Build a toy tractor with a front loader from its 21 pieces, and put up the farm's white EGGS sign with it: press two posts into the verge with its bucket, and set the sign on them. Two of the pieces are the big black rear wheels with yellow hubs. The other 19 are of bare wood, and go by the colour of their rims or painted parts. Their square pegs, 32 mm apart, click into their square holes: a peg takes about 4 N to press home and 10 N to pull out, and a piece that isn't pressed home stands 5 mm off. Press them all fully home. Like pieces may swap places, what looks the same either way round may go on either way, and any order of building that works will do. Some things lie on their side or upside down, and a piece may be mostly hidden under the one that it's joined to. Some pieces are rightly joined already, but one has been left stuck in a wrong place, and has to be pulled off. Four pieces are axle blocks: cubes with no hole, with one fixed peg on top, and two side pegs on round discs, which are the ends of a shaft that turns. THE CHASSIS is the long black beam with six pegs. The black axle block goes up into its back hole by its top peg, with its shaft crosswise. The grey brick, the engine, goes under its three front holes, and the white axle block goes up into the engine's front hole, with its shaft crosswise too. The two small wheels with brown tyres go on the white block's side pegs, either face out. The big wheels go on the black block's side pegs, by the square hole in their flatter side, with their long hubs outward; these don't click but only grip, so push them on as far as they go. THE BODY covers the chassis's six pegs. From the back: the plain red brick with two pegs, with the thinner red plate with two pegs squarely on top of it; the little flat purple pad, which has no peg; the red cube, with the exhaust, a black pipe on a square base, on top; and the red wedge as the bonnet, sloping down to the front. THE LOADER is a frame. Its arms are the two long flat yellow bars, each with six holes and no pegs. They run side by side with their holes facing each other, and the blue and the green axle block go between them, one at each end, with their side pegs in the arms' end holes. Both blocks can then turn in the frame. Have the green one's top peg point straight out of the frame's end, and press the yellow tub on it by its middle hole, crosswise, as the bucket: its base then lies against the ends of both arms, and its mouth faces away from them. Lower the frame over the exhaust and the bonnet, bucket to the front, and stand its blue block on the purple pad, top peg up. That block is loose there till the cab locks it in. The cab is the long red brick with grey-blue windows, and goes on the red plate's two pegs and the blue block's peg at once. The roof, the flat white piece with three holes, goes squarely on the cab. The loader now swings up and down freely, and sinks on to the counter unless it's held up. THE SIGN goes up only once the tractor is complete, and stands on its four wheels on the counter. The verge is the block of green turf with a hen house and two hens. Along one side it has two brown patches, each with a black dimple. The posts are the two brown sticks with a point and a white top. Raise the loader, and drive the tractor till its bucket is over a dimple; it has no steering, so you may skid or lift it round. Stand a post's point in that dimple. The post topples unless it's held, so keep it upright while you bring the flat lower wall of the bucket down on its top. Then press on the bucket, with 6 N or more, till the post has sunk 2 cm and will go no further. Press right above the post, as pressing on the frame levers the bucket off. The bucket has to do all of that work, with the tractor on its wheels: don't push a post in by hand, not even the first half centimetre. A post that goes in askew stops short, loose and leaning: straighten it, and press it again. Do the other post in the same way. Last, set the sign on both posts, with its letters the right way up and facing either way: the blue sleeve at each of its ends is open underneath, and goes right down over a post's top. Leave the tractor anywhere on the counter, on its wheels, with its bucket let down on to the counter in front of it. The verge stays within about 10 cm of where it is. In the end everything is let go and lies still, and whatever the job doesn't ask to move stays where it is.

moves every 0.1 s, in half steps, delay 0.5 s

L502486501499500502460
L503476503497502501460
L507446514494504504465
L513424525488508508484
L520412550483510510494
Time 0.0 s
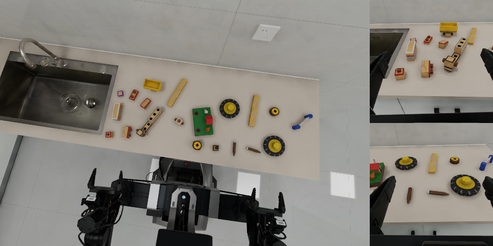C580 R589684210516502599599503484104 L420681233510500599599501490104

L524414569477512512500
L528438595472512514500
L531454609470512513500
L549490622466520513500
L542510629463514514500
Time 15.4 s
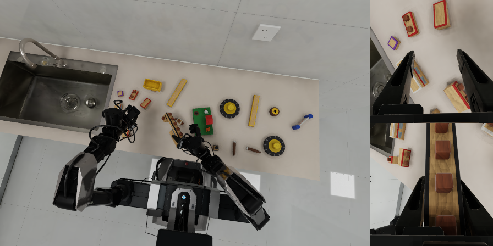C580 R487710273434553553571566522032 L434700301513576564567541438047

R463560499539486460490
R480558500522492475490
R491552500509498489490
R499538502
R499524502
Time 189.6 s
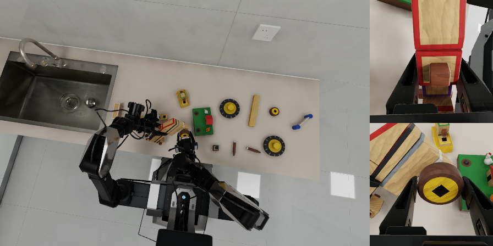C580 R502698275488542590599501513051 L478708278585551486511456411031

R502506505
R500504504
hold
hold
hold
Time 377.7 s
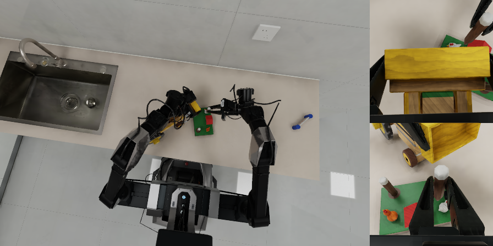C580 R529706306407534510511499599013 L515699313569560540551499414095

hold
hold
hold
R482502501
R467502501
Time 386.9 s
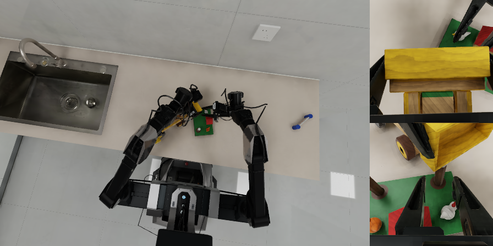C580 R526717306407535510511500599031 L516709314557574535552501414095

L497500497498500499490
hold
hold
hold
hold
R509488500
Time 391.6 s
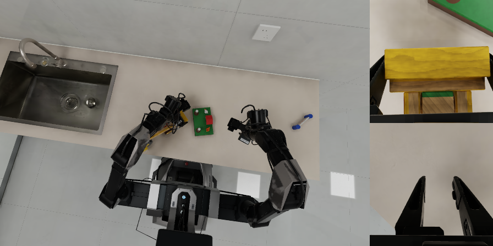C580 R573701278496596526547479585031 L497723302540589523553498415095

L509498508
L509496508
L509494508
L509494508
L509494508
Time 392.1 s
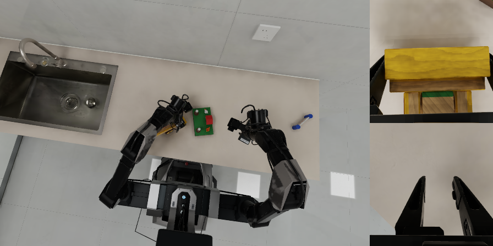C580 R573701278496596526547479585031 L495731301526595514552498415095

L509494508
L509494508
L506494507
L505496504
L503496503
L501496503
hold
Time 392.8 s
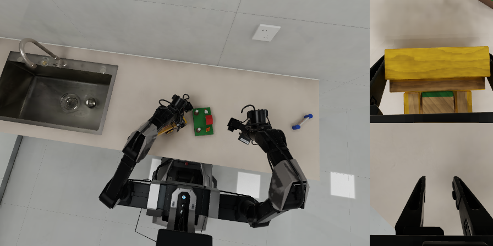C580 R573701278496596526547479585031 L495731301526596514552499415095

hold
hold
L500498500500500500514
L500498500500500500510
L500498500500500500509
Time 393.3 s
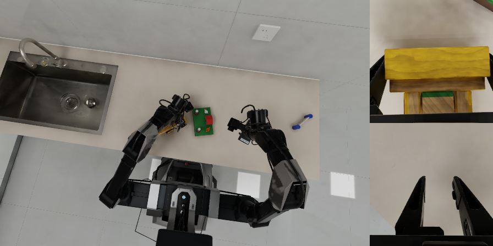C580 R573701278496596526547479585031 L496731301526595515552499415095

hold
hold
hold
hold
hold
hold
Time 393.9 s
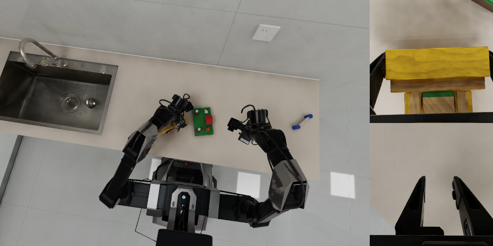C580 R573701278496596526547479585031 L496731302526595515552500414103

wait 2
R513502501500504500500 L498490499
R523504501502510501500 L496480498
R552508505505524502500 L495454496
R578510510507534503500 L493428497
R604510512512546503500 L494418499
R616512514514554504500 L497424501
R624512511513558506500 L499450502
R623512512515560506500 L501470503
R623512512516560507500 L499488502
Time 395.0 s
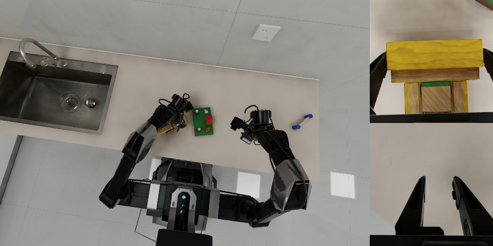C580 R581703279498596528559478578031 L495724300525596514552499414103

R620514511516560507500 L500496500
R620518511516560507500
R620520511516560507500
R620522511518560508500
R621522513521560507500
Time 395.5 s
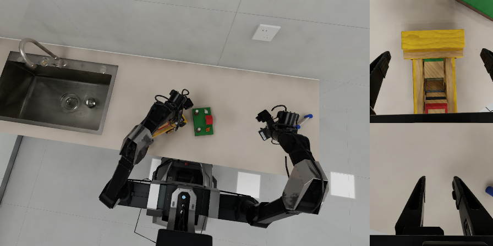C580 R609705283510591539589474537031 L495713300526595516552500414103

R619520517522562505500
R616522518524562506500
R612528518526560505500
R608534517526562505500
R588538514522554505500
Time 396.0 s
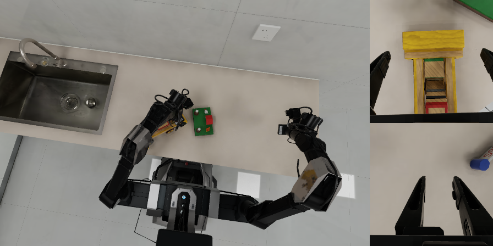C580 R636709285526587543596480482031 L495712300526595516552500414103

R570540515520544504500
R543532512514528502500
R526524509509518500500
R513510506504508500500
R507500505
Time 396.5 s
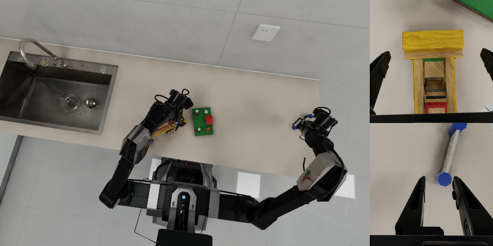C580 R661716289544579542573495432031 L495712300527595516552500414103

R505496504
R505496504
R505496504
R504496502
hold
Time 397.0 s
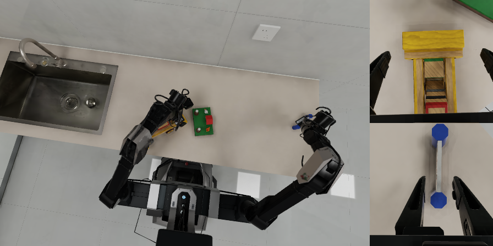C580 R667721290549578540562500422031 L495712300527595516552500414103

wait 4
R507516505
R514534508500502500500
R519554512
R520566513
R515556511
R510542507
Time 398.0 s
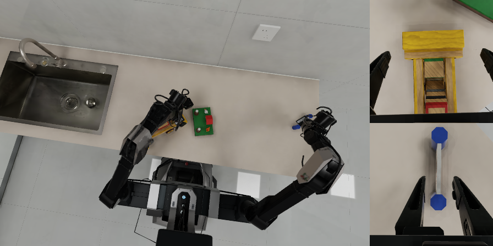C580 R668720291550577541562501422031 L495712300527595516552500414103

R503522503
R501508503
hold
hold
R499498502501500498469
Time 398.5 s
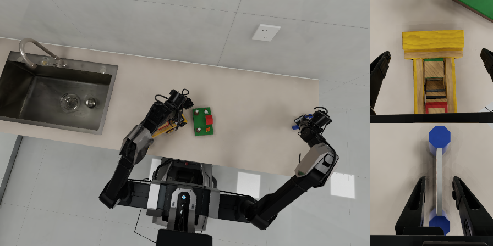C580 R672732293550577539561501421031 L495712300527595516552500414103

R499500502501500498469
R498500499500500500482
R498502499499500502495
R498502499498500499495
R498502499498500499495
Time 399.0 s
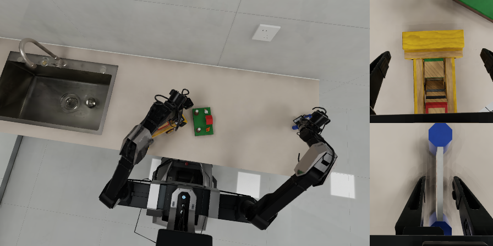C580 R672732294550577540561501421018 L495712300527595516552500414103

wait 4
R500486500 L488490502500496500500
R500472500 L480478500500494500500
R494452499500496500495 L449458502501484503500
R490432502503492499495 L427440503504474506500
R457422503505484498495 L396432503505462509500
R423424506505478498495 L381436503505456509500
R382438501503474499495 L367450501502456510500
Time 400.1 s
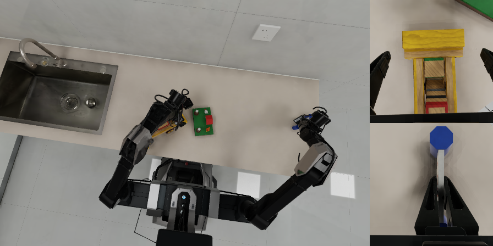C580 R672732293550577539561500421006 L493712300526595515552499415103

R365446500503472499495 L362462501502456510500
R357450497503472499495 L358482499501464507500
R359452498504474500495 L357494499502474505500
R357458497504474500495 L370512498500486504500
R357462497503474499495 L392522499499492502500
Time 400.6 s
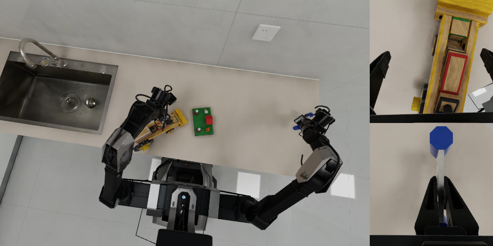C580 R659719293545577545571500429006 L469699300514596523575505434103

R356464496502476501495 L429526497
R356466496502476501495 L455522498
R355470493503474499495 L481510498
R355474493503474499495 L494502499
R355476493500476500495
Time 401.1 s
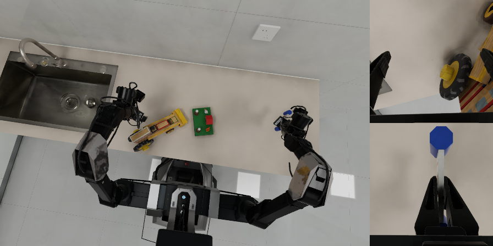C580 R625710292534577554585500447006 L438699301504597526585510449103

R355478493500476500495
R354480495502474501495
R352476499504474502495
R353478497504474502495
R352484499503472499495
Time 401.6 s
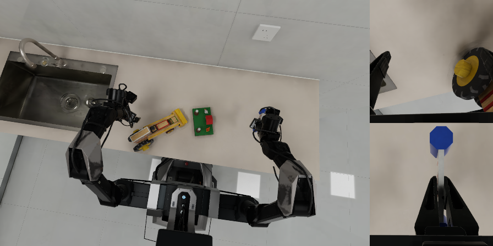C580 R591705291523577560593501464006 L433702300504597525586509450103

R355494498501472498495
R355500498500472500495
R374510498502472501495
R394516497502474501495
R435522500500482500495
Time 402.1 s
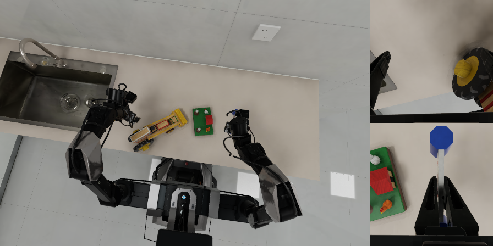C580 R557700289510576564599501484006 L433701300504597525586509450103

R462520503502486501495
R483510504502492501495
R495504502
hold
hold
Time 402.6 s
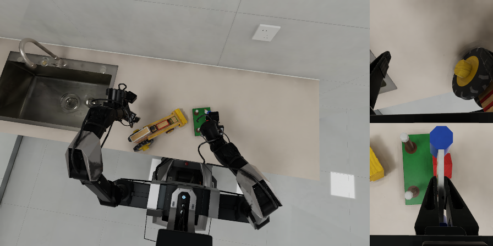C580 R531703288497577564600500505006 L433701300504597525586509450103

hold
hold
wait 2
R488502508502500501495
R478506516504500502495
R462510527508498501495
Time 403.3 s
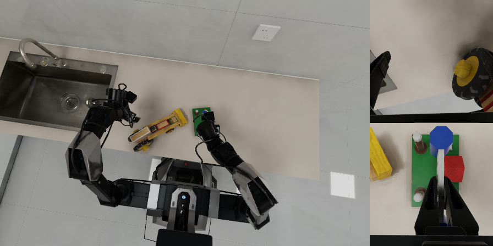C580 R529704289495576565600500508006 L433701300504597525586509450103

R452508536513496501495
R461510529508498501495
R475514517504498500495
R489512510
R493510506
R497504503
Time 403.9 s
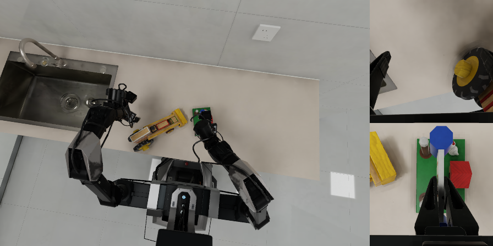C580 R523706293493573568600500510006 L433701300504597525586509450103

hold
hold
hold
hold
R497500501
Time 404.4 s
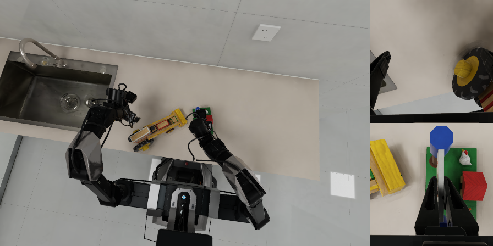C580 R520709295492572569599500511006 L433701300504597525586509450103

R498504499
R500506500
R500506500
R500508500
R501510498
R501512498
R501508498
R501504498
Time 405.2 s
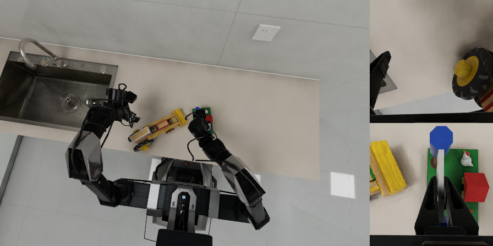C580 R520709295492571570599500511006 L433701300504597525586509450103

hold
hold
R503500499
hold
R503502499
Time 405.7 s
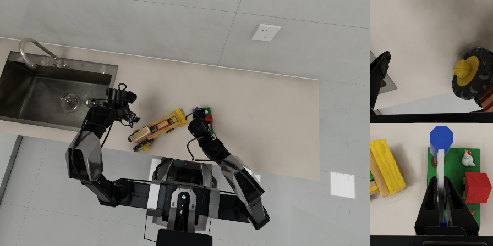C580 R520711295492571570599500511006 L433701300504597525586509450103

R502506501
R502508501
R502508501
R502508501
R502508501
R502506501
hold
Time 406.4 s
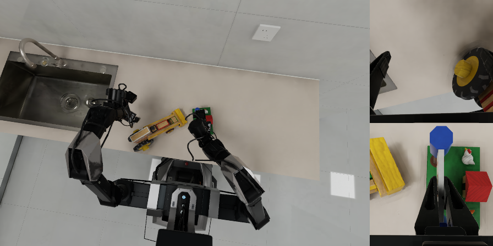C580 R520711295492571570599500511006 L433701300504597525586509450103

hold
hold
hold
R499506502497502501495
R499512502496502500495
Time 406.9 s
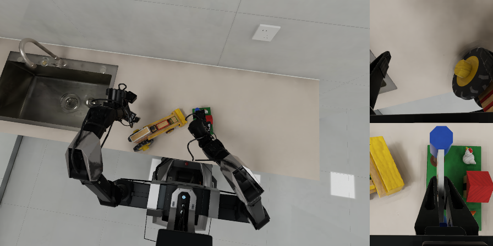C580 R520712295492571570599500511006 L433701300504597525586509450103

R499518502494502499495
R498516505494502499495
R499512506494502499495
R499512506494502499495
R499508506
R499506506497502501495
R501508503
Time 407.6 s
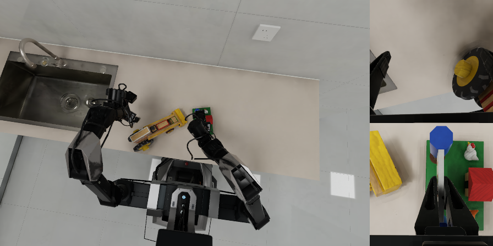C580 R520716295494574567600499510006 L433701300504597525586509450103

R502508501
R503510499496500500495
R503512497
R503514497
R503514497495500498495
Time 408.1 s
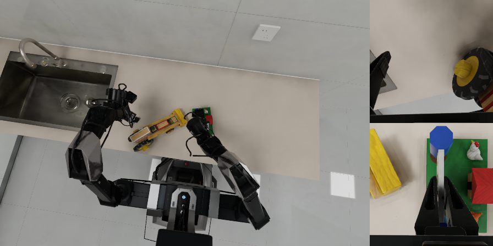C580 R519717296494575565600500509006 L433701300504597525586509450103

R503512499
R503516497
R504516495
R503514497
R503508499
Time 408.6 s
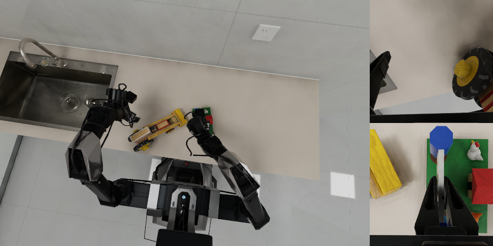C580 R519717296494576565600500509006 L433701300504597525586509450103

R502504501498502499495
R502502501
R503502499500500500495
hold
hold
hold
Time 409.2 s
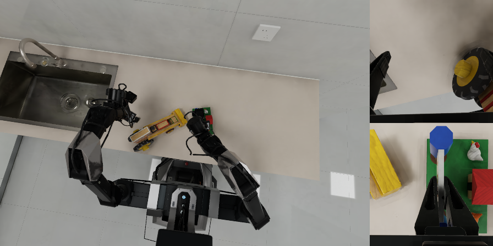C580 R519717296494576565600500509006 L433701300504597525586509450103

hold
R503502499500502500517
R502500501500502500517
R500500500500500500513
R499496502
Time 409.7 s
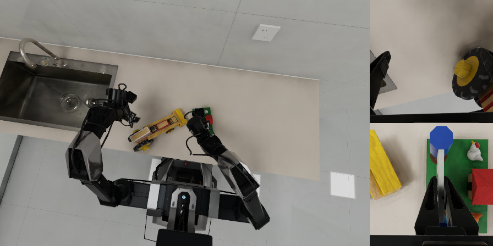C580 R519717296494576565600500509006 L433701300504597525586509450103

R499496502
hold
hold
hold
hold
hold
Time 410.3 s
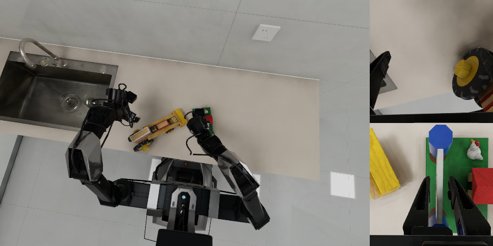C580 R520718296495576564600500509021 L433701300504597525586509450103

hold
R500488496
R500478491
R501458483
R501438478
R497442486
R493454495
R495474502
R496488500
R498496499
R497496501
R496498500
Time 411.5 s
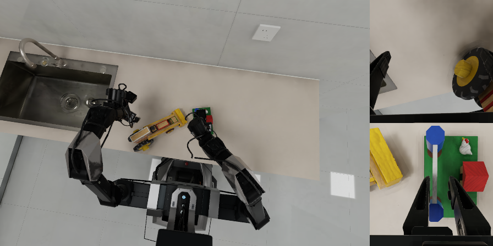C580 R521709293495577564600500508021 L433701300504597525586509450103

R497496501
R496496498
R498498499
hold
hold
hold
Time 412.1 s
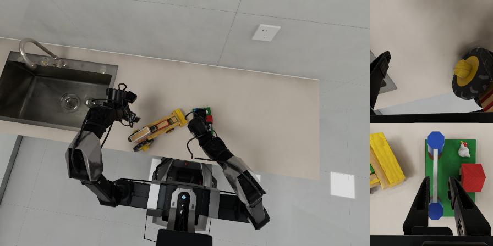C580 R521708293495577564600500508021 L433701300504597525586509450103

R510498498498494504540 L494492499
R519496497496490509540 L485482500
R544488493496474520540 L468462499
R565484491494462530540 L455444502
R591478487505452539538 L451438503
R595476487518442545522 L451440503
R600480485533444545508 L464458502
R597482488543448543500 L475472502
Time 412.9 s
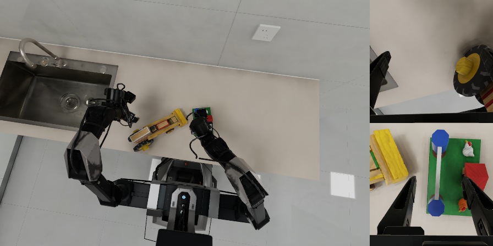C580 R521707291481577560597508521066 L430699300504597524586509449103

R594490484549452537500 L489488500
R591492487555458535500 L497496501
R579502489550468526500
R569506493543476521500
R546504494529484515500
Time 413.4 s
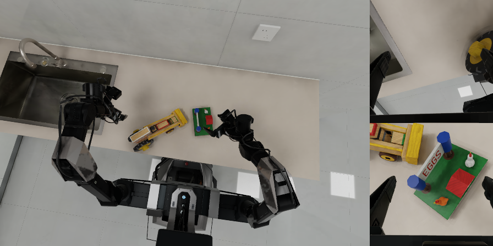C580 R539699288426548547563528572103 L420687300504597525586510450103

R532508497516492507500
R516504498507496503500
R506504501
hold
hold
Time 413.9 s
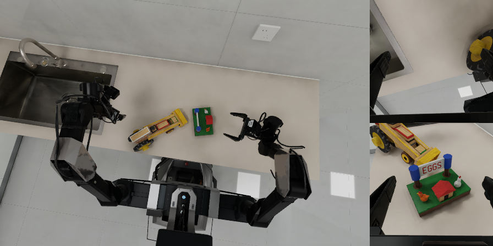C580 R556695285407511534535503594103 L420686300504597526586510450103

hold
hold
hold
hold
hold
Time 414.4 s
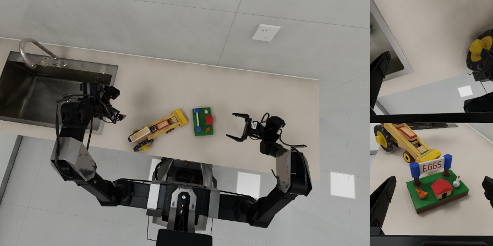C580 R557696285406509533533501594103 L420686300504597526586510450103

hold
hold
hold
hold
hold
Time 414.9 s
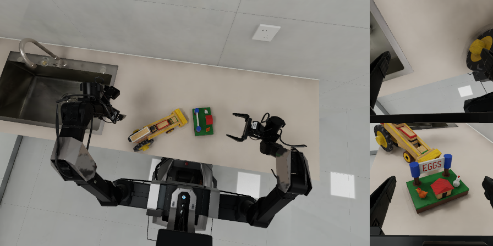C580 R557696285406509533533501594103 L420686300504597525586510450103

hold
hold
hold
hold
hold
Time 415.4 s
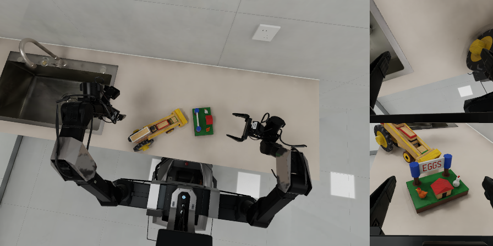C580 R557696285406509533533501594103 L420686300504597525586510450103

done
